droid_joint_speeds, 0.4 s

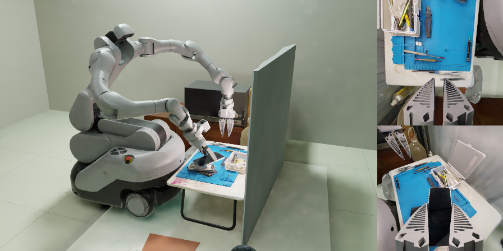R joints -9 -53 -60 -109 50 -52 13, 532 -56 102, 32 49 -81, 83 -56 -1, 75. L joints -40 53 120 -84 -19 26 -56, 529 329 85, 1 0 -100, -100 1 -1, 28. Camera 968 -1615 867, -31 88 -34, 94 34 0

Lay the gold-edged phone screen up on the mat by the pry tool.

[0.40, 0.45, -0.65, 0.56, -0.02, 0.48, 0.31, 0.47, 0.00, 0.00, 0.00, 0.00, 0.00, 0.00, 0.00, 0.76]
